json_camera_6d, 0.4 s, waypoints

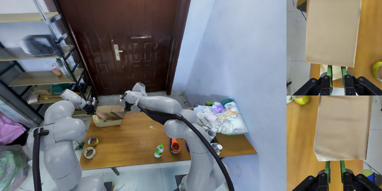R -176 148 1144, -47 70 54, -16 -67 72, 23. L -469 168 1132, 46 57 68, 18 69 -70, 21. Camera 1118, -1 -70 -71
{"right": {"position": [-0.176, 0.148, 1.144], "rotation": [-0.867, -0.252, -0.430, -0.165, -0.669, 0.724], "gripper": 0.023}, "left": {"position": [-0.469, 0.168, 1.132], "rotation": [0.868, -0.447, -0.214, 0.184, 0.692, -0.698], "gripper": 0.021}}

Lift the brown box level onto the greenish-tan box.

{"right": {"position": [-0.251, 0.153, 1.154], "rotation": [-0.861, -0.249, -0.444, -0.158, -0.699, 0.698], "gripper": 0.024}, "left": {"position": [-0.510, 0.174, 1.137], "rotation": [0.853, -0.441, -0.280, 0.134, 0.703, -0.699], "gripper": 0.021}}
